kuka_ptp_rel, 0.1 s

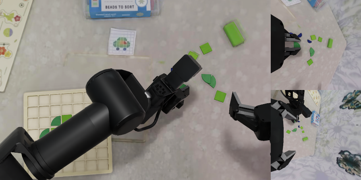R joints 21 -10 -10 -161 -20 80 -1, 358 -222 225, 80 14 -58, 17 -99 -1, 107. L joints -30 16 -57 -94 41 60 15, 410 -80 19, 39 -44 -81, -75 -66 0, 24. Camera 154 34 1085, 22 0 -97, 1 -100 0

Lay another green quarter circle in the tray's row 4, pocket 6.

L: PTP_REL {A1 0.01, A2 -0.01, A3 0.03, A4 0.02, A5 0.05, A6 0.00, A7 0.01}
L: GRIP(16.5)
